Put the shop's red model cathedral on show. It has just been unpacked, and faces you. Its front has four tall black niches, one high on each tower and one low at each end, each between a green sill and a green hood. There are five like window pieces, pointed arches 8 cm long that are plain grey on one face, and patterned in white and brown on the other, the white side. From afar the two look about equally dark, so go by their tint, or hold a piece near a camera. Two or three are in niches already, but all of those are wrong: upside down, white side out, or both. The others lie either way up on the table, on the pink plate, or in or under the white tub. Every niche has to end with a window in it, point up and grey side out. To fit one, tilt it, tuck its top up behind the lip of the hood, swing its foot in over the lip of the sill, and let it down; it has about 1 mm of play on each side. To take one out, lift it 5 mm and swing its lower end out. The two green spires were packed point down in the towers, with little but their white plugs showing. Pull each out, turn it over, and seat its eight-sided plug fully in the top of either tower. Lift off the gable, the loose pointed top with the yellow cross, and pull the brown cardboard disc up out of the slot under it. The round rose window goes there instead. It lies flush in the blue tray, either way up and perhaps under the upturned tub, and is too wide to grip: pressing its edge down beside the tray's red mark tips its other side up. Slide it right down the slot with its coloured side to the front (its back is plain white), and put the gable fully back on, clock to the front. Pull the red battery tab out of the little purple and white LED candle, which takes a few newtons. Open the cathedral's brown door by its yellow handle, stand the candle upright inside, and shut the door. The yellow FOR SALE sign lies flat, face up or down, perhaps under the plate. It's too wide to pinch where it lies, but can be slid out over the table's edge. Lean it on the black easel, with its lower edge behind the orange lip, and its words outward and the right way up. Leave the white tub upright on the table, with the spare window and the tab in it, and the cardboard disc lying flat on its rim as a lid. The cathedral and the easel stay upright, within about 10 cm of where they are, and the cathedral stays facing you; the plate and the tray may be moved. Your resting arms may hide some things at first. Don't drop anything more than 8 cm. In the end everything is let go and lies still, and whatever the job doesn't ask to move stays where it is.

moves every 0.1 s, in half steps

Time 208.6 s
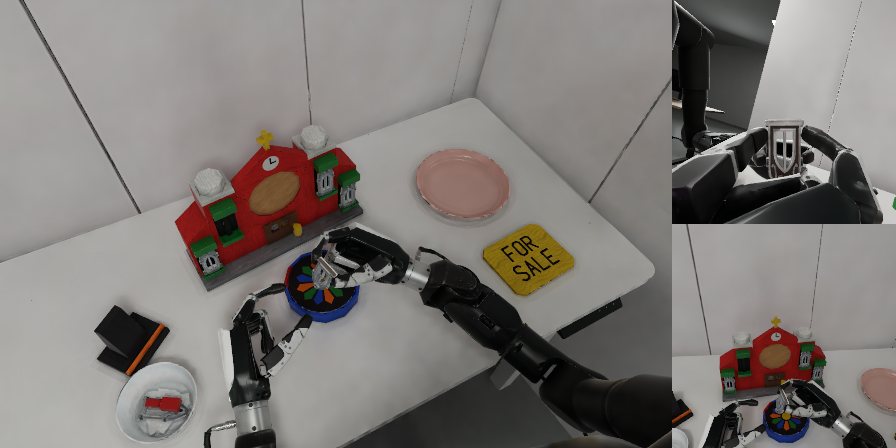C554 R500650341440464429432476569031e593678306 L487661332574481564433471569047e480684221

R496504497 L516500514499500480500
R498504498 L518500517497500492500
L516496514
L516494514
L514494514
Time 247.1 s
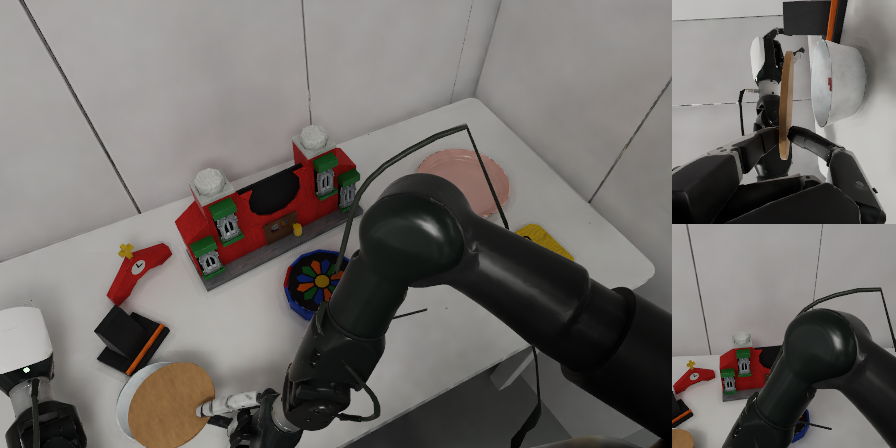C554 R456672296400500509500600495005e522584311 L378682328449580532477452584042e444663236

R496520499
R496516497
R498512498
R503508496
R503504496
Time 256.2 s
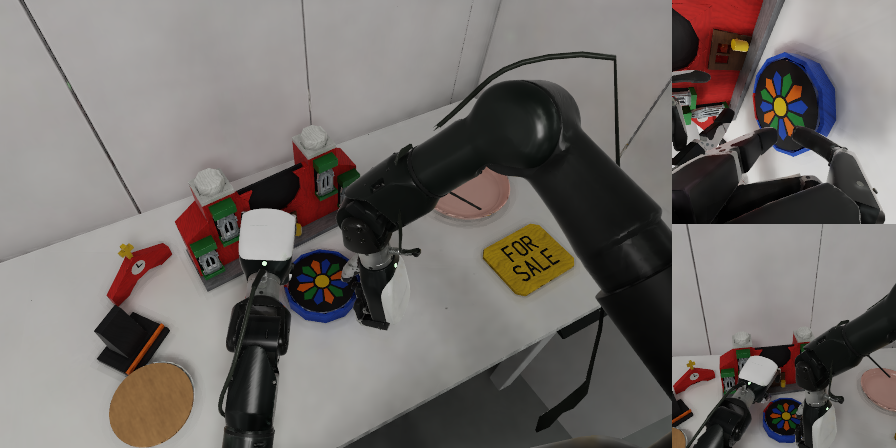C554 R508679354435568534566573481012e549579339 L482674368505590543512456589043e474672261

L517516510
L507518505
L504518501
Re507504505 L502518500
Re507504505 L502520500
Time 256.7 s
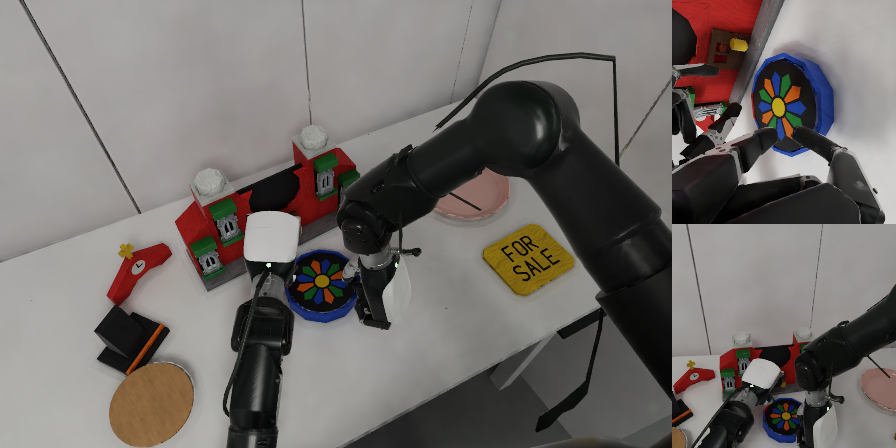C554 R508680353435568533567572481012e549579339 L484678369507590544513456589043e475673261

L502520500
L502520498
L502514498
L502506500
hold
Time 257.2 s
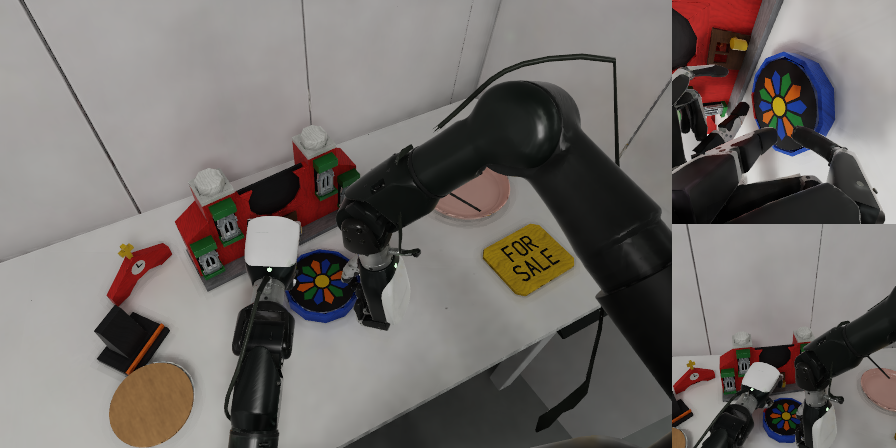C554 R508680353435568534566573481012e549579339 L483680369507590543513456589043e476673261

hold
hold
hold
L504512501
L506520501
L506526499
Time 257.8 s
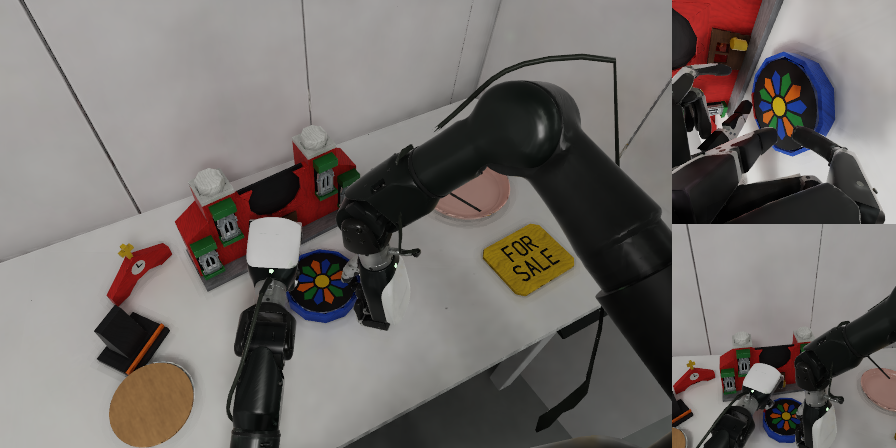C554 R508680353435568534566572481012e549579339 L484682369506589544513455588043e476673260

L505522497
L502518498
L500516500
L500514498
L500518498
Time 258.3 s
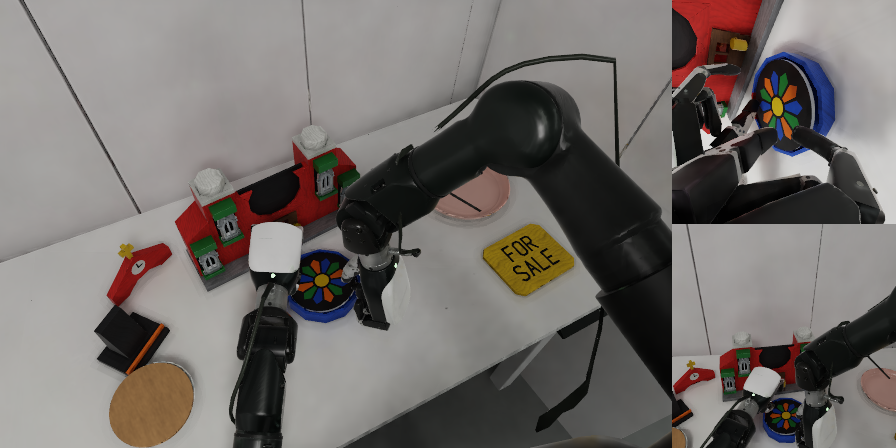C554 R508680354435568534566572481012e549579339 L484685369507589545513455588043e477674260

L500520498
L501520496
L501514496
L503510496
L502508498
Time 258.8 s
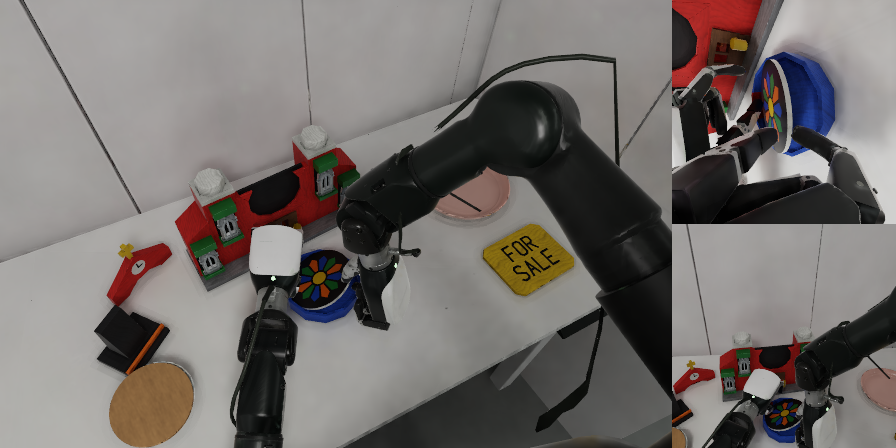C554 R508680354435568534566572481012e549579339 L484687369506589544513455588043e477674259

L502506498
L502506498
L502506498
L502504498
hold
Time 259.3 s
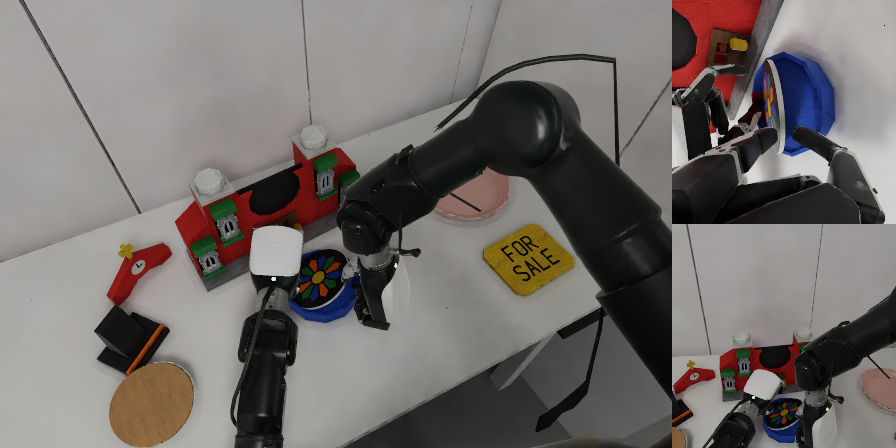C554 R508680354435568534566572481012e549580339 L484687369506590544513455589043e477674259

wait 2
R492504503501500496500
R485508506499500492500
R481510505499500494500
R482510501497500493500
R484510502497500493500
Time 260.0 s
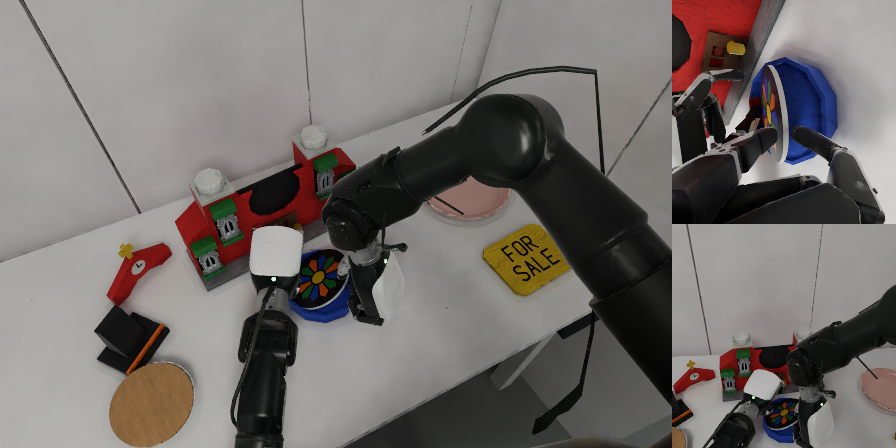C554 R506681356440572534570568481012e546583338 L484687369506589544513455588043e477674259

R481510503499500496500
R482510501499500496500
R488510496498498498494
R495508495498498500494
R499506496498500500487
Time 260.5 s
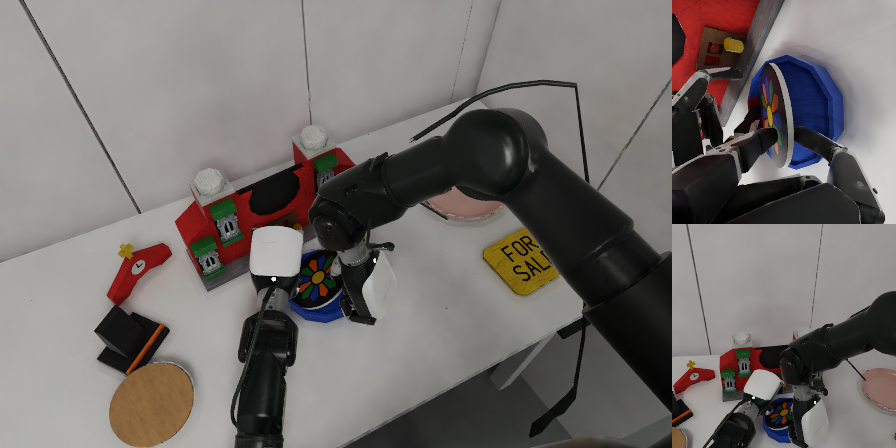C554 R504682356441574534572567480012e543586337 L484687369506589544513455588043e477674259

R498504498500500500490
hold
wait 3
L496476499
R500500498 L492452501
L469448506
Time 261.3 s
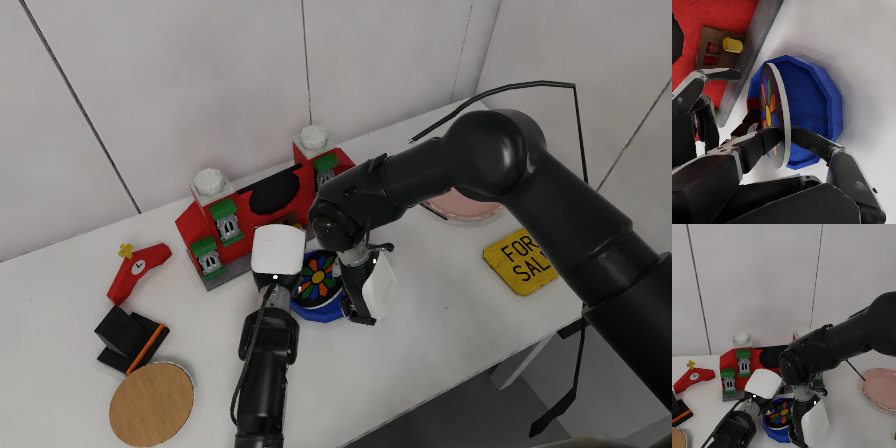C554 R504682356441574534572566481005e543586337 L486685369508590542514457589043e477674260

L446450511502498502500
L446468509
R502482500 L446472509
R506470499 L452474507
R508464499 L452474507
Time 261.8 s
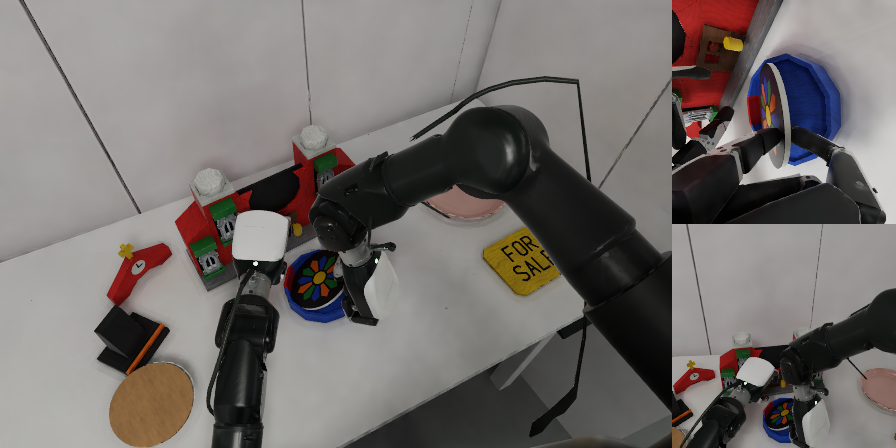C554 R505681355442574533573566481005e543584336 L478678370508590543515456589043e472671262

R506468503 L457480506
R504472503 L471488504
R504474501 L477488505
R504476503 L479488505
R504476503 L479488503
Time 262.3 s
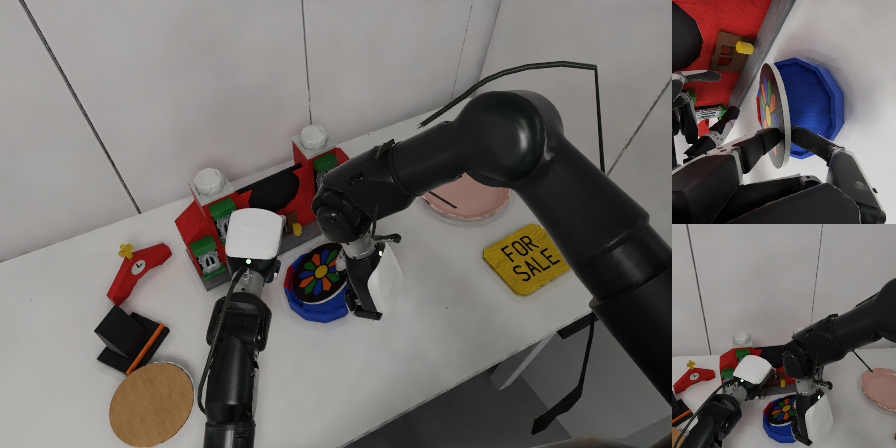C554 R506676355441574533573566481005e545580336 L477678370508590542516457589043e470670262

R504478503 L479488503
R504478503 L479488503
R504480503 L481488503
R502484500 L481490503
R502490500 L483490504
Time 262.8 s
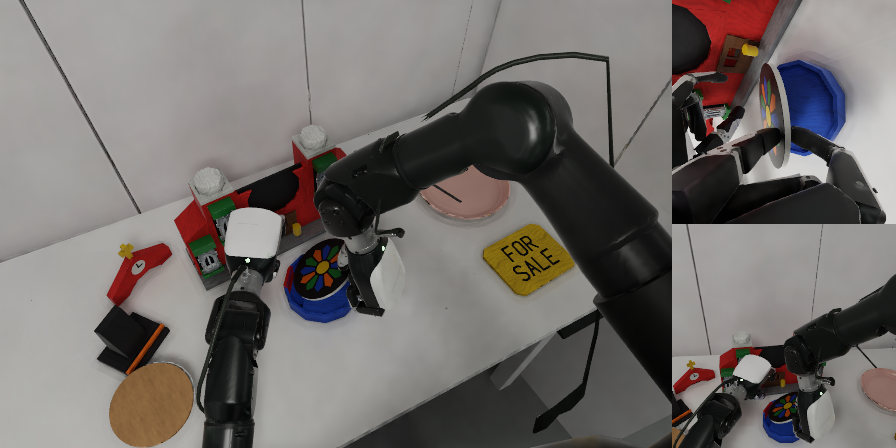C554 R506673356441574534572566481005e546577336 L476678370508591541516458589044e470669262

R500494500 L484492502
R500494502 L486494502
R500494502 L490496501
R500494502 L492496501
R500496502 L494496501
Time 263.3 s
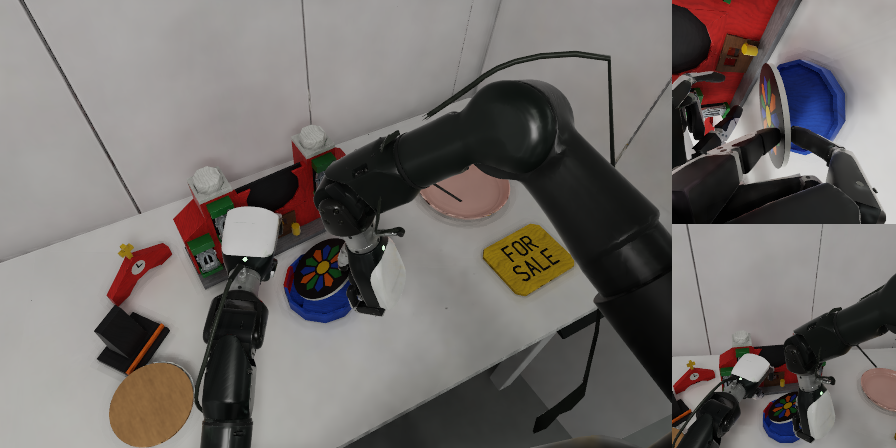C554 R506672355442574533573566481005e546577336 L475677370507591542515458589044e469669263

L494498501
L496498499
L496498499
hold
L496500499
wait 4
R503482496495504503500 L503498476
R507466495491510507500 L507494452
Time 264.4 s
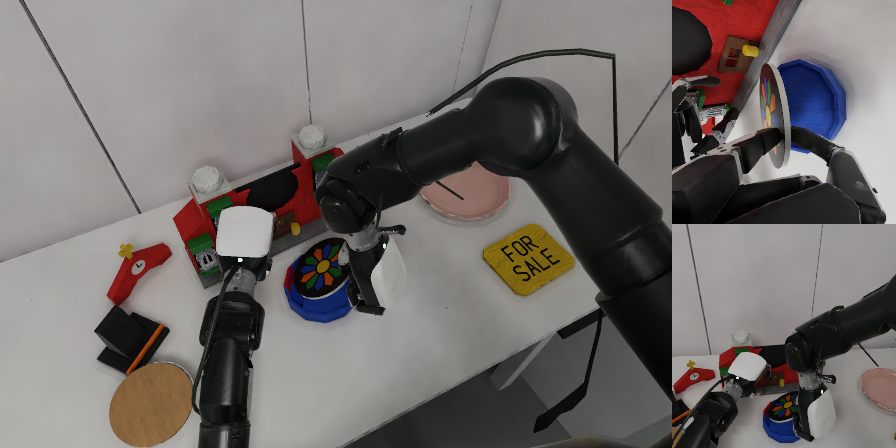C554 R507672355441574533572566479005e547576336 L473676370506590543513456589044e469669262

R503464496488516512500 L494488443499504510500
R496474499488518514500 L484496445497508520500
R496482499488518514500 L472494452496510526500
R494484501486520516500 L469490449494510527500
R494482501485522518500e529490512 L469488447494510531500
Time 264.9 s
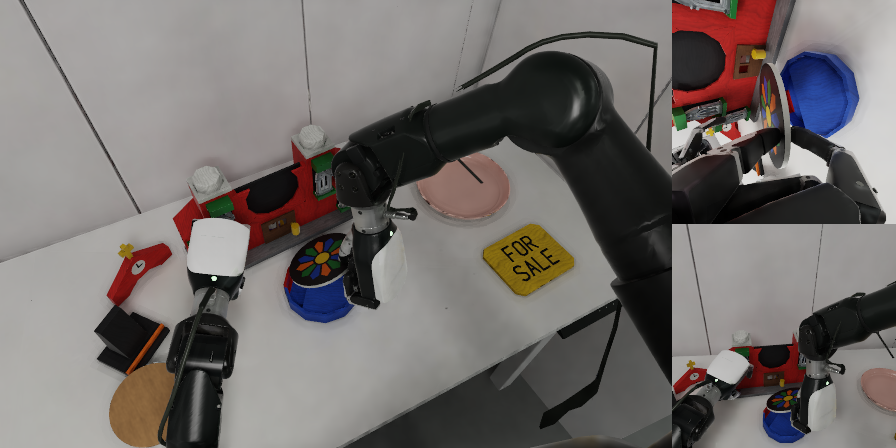C554 R506664354438571534558571460005e555572340 L461668358490589545520457588044e459669252

R494484501488520514500e523490507 L478490454494508527500
R496482501488518514500 L480488459492508529500
R493476503485522518500 L478484456491508533500e444468468
R493482505488518514500 L490490468494506525500e453472475
R491482505488518516500 L483484477496504528500
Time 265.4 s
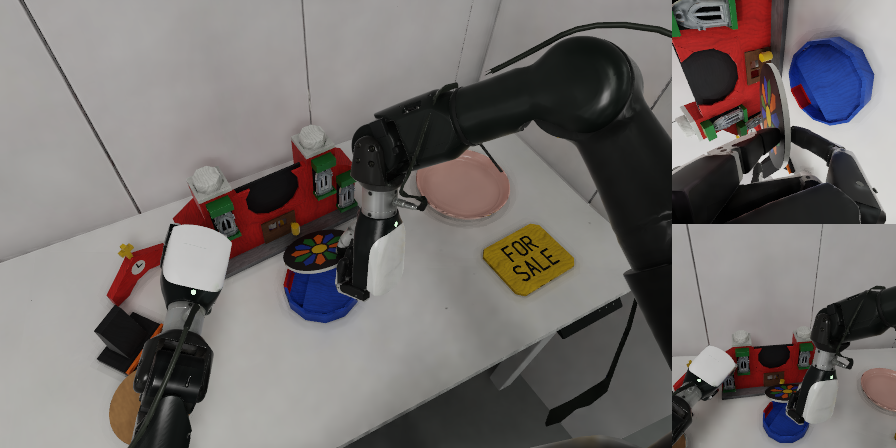C554 R505660354435567537543572445005e561571342 L452662350472585545528463588044e449664245

R488478502483524522500 L474482482495502534500
R489474505483524522500 L460486486497504534500
R491476505485522520500e535498511 L451494491500506530500
R492482503488518516500 L456506494499506524500
R492484501490516517500 L449522493493506521500e459462474
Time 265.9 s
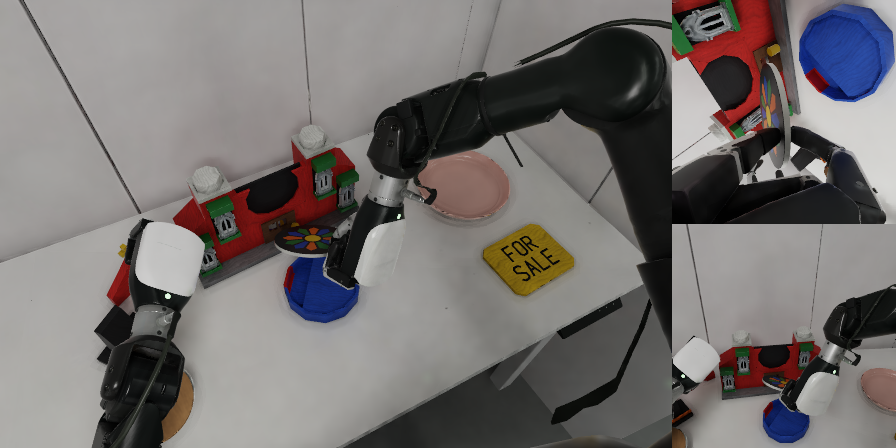C554 R502654354432561540521569430005e569571345 L438654347451573547535467588044e441658240

R492482503487516518500 L446530494493510523500e456454471
R490480501487516518500 L439530491490510525500
R490480503485520520500 L435536503488508527500
R486478502485522522500 L441544518486508528500
R490484503488516516500 L465546521485508520500
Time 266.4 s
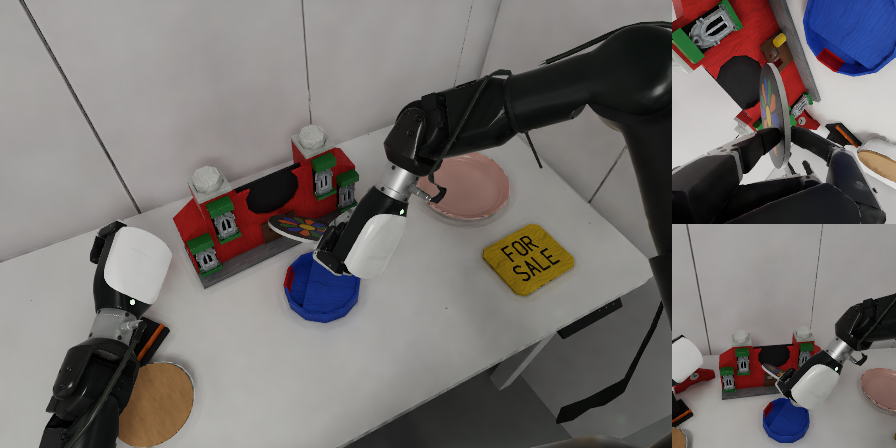C554 R499649355429555545499562422005e576572348 L422656348438561549546478586044e433649237

R490484503488518516500 L483548538485508520500e490468539
R486482502485522522500 L490548557484510528500e496466560
R490486501490516517500 L499538548485508520500
R492488501490518517500 L505536547488506514500
R486484502487524520500 L513540552489508519500
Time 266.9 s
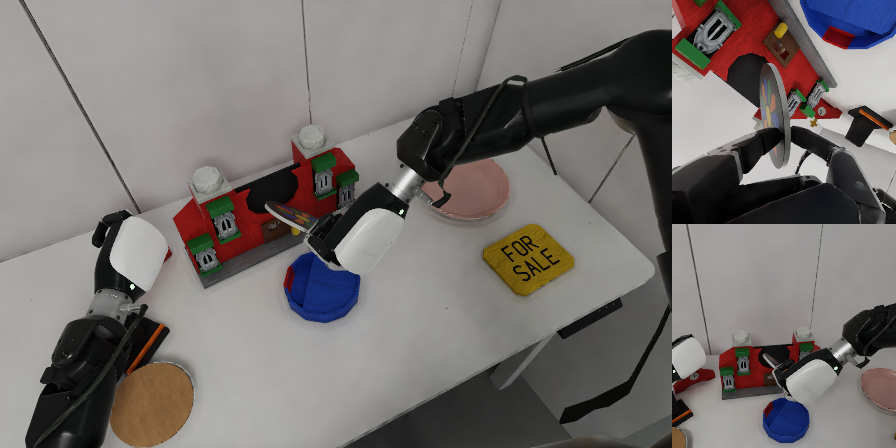C554 R496645356430549552476552418005e583575350 L414661357427549547552495585044e432643246

R482478501484528524500 L512560546488508510500
R484482500482530524500 L510572532490506501500
R484484500482530524500 L510556516492504497500
R484486498485530522500 L517542506492502497500
R484486498485532520500 L524528503494502497500
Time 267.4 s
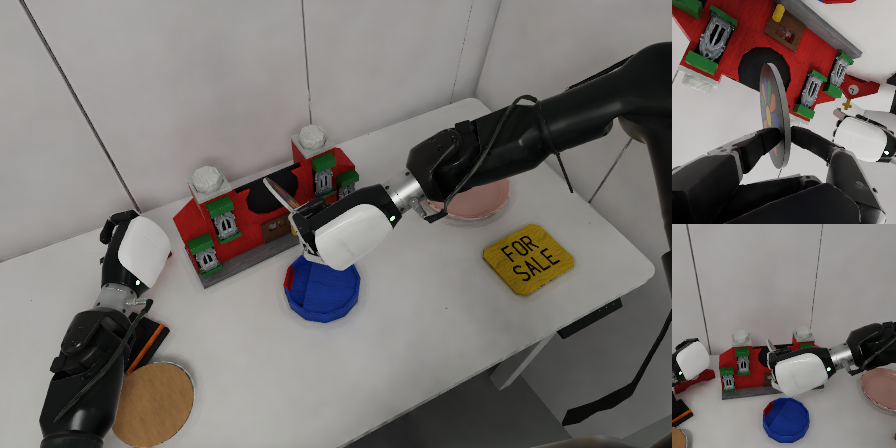C554 R492641357435543563448536422005e588578351 L411667362426548547553498585044e434643252

R482486497483532520500e518544513 L526526504494504497500e501496506
R480486497483530518500e514550512 L524528503492504497500e499494506
R482488499481532518500 L522528501490504499500
R484488500481532518500 L514516502
R482484501481532518500 L508512501
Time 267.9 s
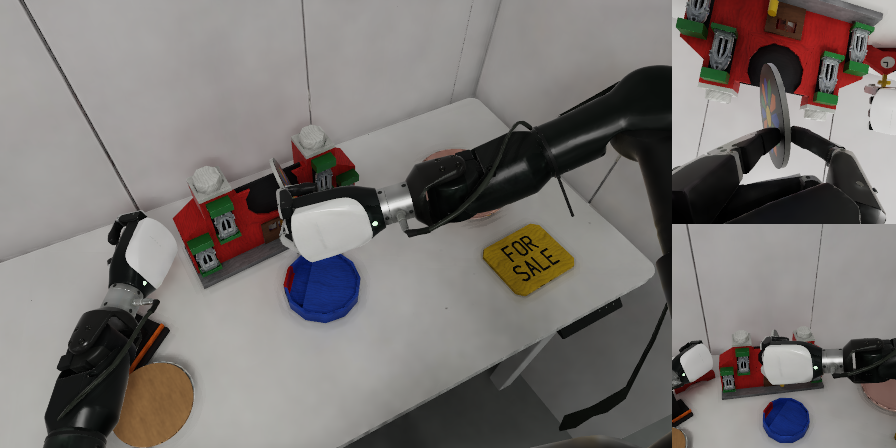C554 R488636359451543576421515440005e590588353 L413669362427549547554500584044e434642253

R482484501482532516500e495556507 L506508501
R481482505482532516500e493566507 L504504501
R483484508476530515500
R485488508476530515500
R486482514478530515500e482552501
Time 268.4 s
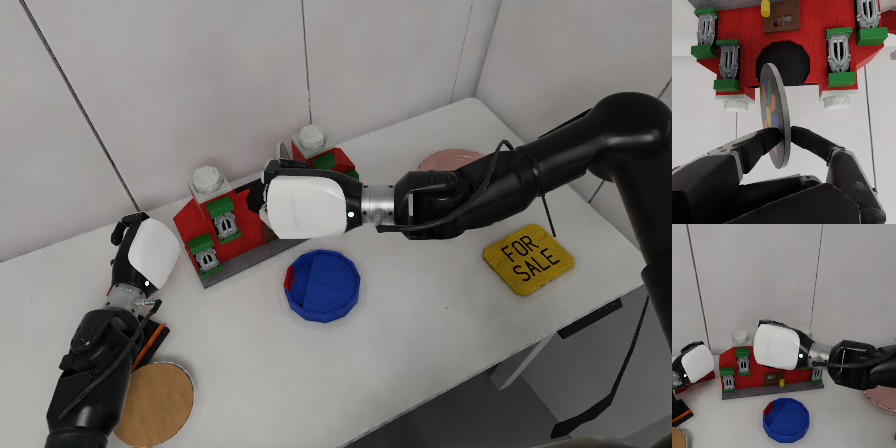C554 R485631363467550580407497464005e587597355 L414670362427550547554500584044e434642253

R486480514476530515500e480560501
R488486516471528516500
R490490517471528516500
R491488523473528516500
R489486523472528514500e471554494
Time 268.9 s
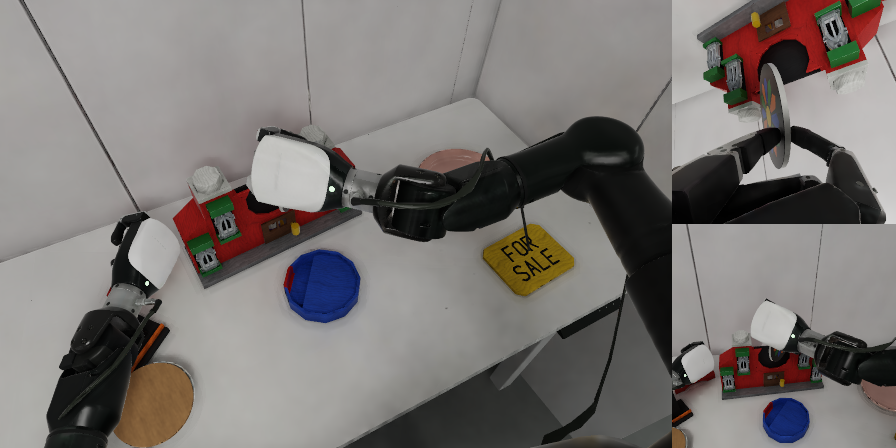C554 R483627367479563575402480490005e582606354 L414670362427550547554500584044e434642253

R489486523471526516500e471562492
R489490521469526518500
R493496521469526516500
R493494523469526516500e464554485
R489492521469524518500
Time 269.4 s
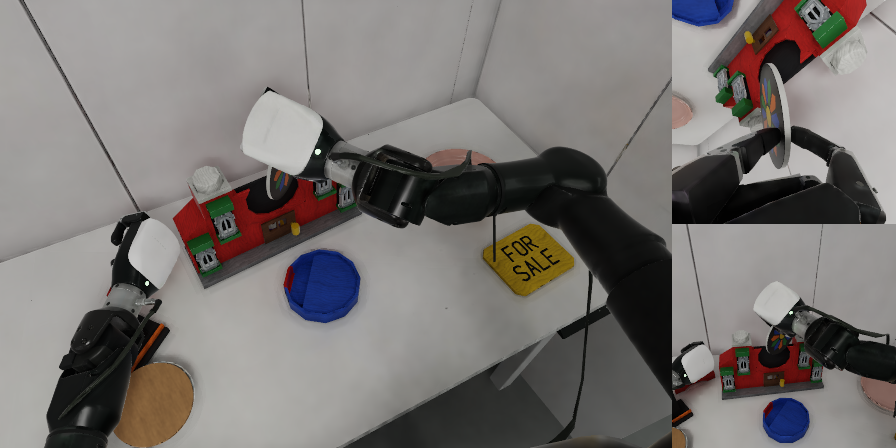C554 R481623373485577562407468517005e575616352 L414670362427550547554500584044e434642253

R489496519467524520500
R491498519469524518500e451560473
R491496519469524520500
R490500517467524520500
R492500517469524520500
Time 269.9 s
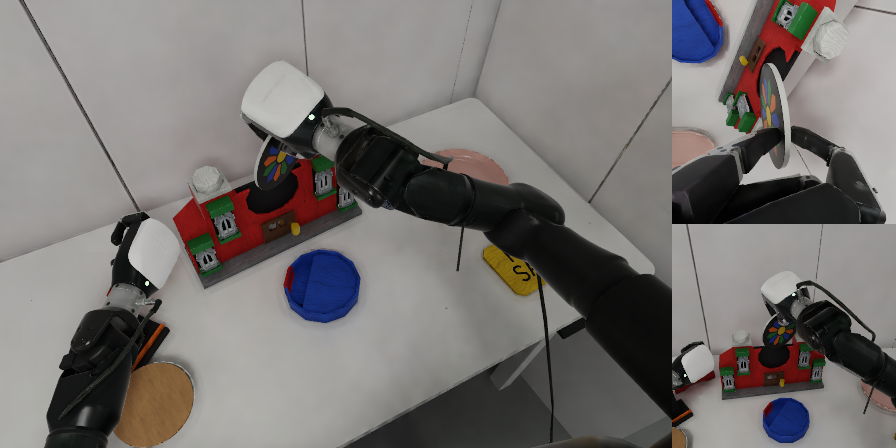C554 R480620378484587546418462543005e564627346 L414670362427550547554500584044e434642253

R492500515469524520500
R490502513471526520500
R490502513471526520500e427534445
R489504507469524520500
R490508503469524520500
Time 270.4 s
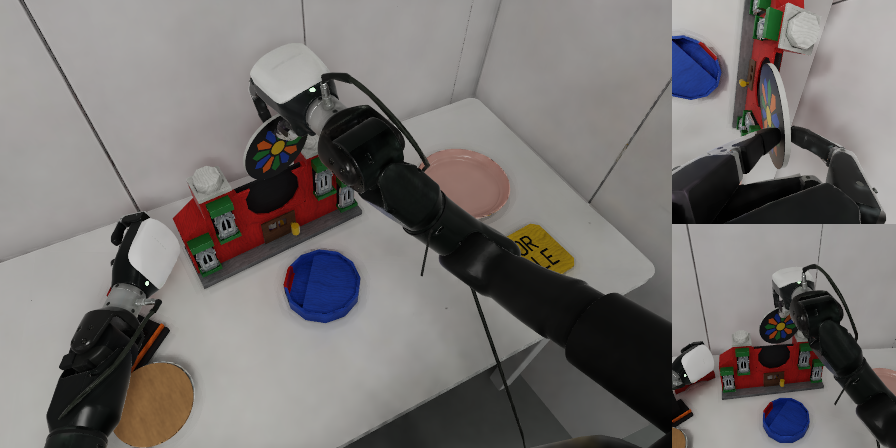C554 R480619384478592531438462568005e550633336 L414670362427550547554500584044e434642253

R490508503473528518500e424512437
R484512502475524517500e426506435
R477520495476518515500
R478522499485508508500
R481516503493502503500
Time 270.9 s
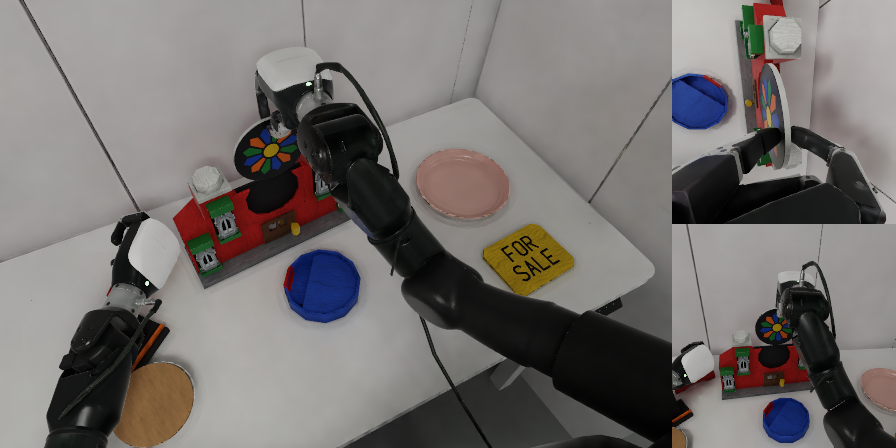C554 R478621386473594522454468583005e538634326 L414670362427550547554500584044e434642253

R487512508e474502472
R489510509e472502468
R484514500
R484514500
R491510505
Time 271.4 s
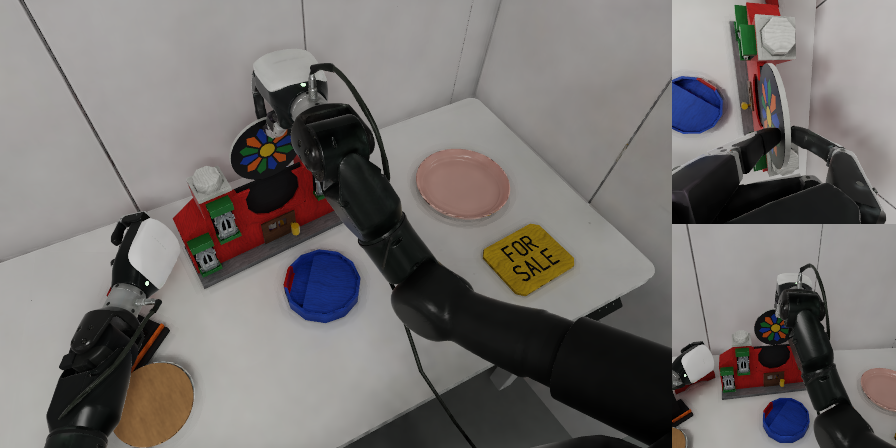C554 R476623389473594521455468584005e534634322 L414670362427550547554500584044e434642253

R494506501e486500484
R496502499e486500484
R493502493
R495500495
R496500497
